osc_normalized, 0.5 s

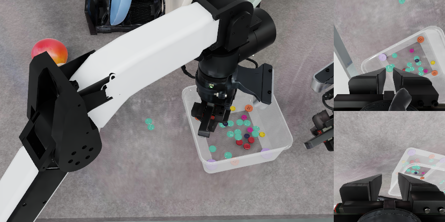R 235 -256 113, 41 23 -88, -48 88 1, 28. L 251 -71 104, -12 0 -99, 95 -31 -11, 13. Camera -116 -11 717, 54 3 -84, 0 -100 -3

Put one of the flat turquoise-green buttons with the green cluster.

[0.000, 0.000, 0.000, 0.000, 0.000, 0.000, 0.38, 0.061, 0.163, 0.000, 0.017, 0.018, 0.124, 1.00]
